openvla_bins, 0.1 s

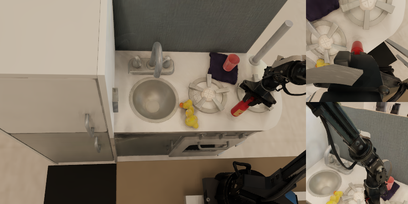R 275 -7 681, -11 38 92, 78 60 -16, 14. Camera 707, 11 -39 -91

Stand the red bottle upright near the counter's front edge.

128 129 130 128 128 128 0
